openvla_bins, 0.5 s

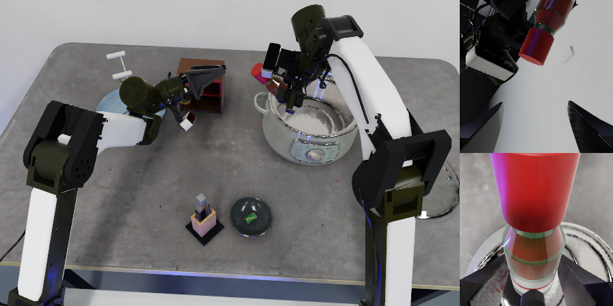R 126 -142 770, -25 23 94, 29 -91 30, 42. L -21 -181 719, 92 -35 -15, 1 -36 93, 55. Camera 726, 1 -58 -81

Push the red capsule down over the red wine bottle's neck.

157 124 137 141 153 65 0 128 128 128 128 128 128 158
